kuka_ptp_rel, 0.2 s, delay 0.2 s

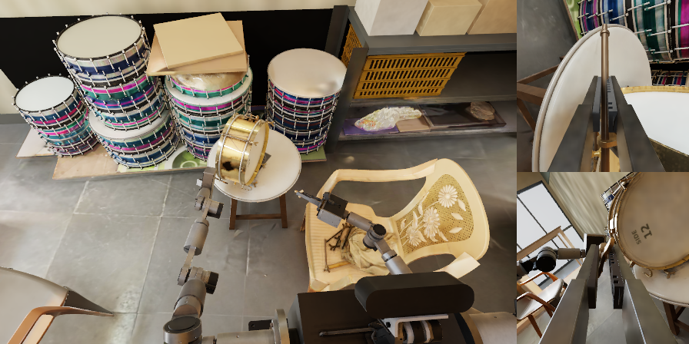R joints 121 -92 -110 -57 105 39 -65, 532 23 362, 55 84 2, 72 -46 -53, 8. L joints -123 -86 111 -48 -2 26 -95, 751 384 189, 80 -8 -59, 56 -24 79, 5. Camera -46 230 1328, 58 -4 -81, -7 -100 1

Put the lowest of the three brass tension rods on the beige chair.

R: GRIP(0.0)
L: PTP_REL {A1 0.76, A2 -4.31, A3 -4.64, A4 0.52, A5 14.65, A6 0.91, A7 -6.95}
L: GRIP(0.0)
